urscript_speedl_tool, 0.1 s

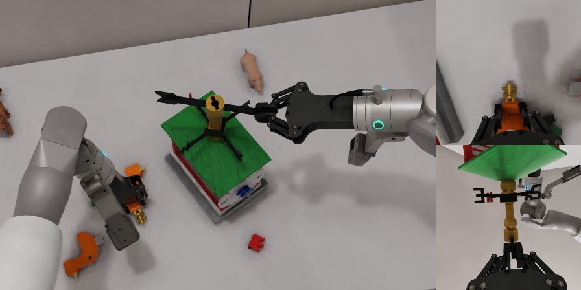R 65 770 379, -93 34 16, -17 1 -99, 8. L -159 1045 322, 27 96 -8, -87 21 -44, 27. Camera 1065, 0 92 39, 100 0 0

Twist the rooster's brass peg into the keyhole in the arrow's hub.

speedl(in_tool([0.000, 0.000, 0.000, 0.00, 0.00, 0.00]), a=5) # right
rq_move(255) # right
speedl(in_tool([0.022, -0.010, -0.046, -0.04, 0.01, 0.03]), a=5) # left
rq_move(220) # left
